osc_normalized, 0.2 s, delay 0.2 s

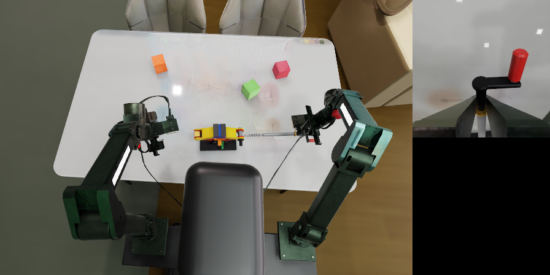R 394 -325 67, -13 36 -92, -99 -5 12, 12. L 352 248 152, 37 -18 -91, 91 27 32, 63. Camera 46 49 949, 34 2 -94, 3 -100 -1

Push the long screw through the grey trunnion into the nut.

[-0.002, 0.024, 0.003, 0.000, 0.000, 0.000, 1.00, 0.000, 0.000, 0.000, 0.000, 0.000, 0.000, -0.30]
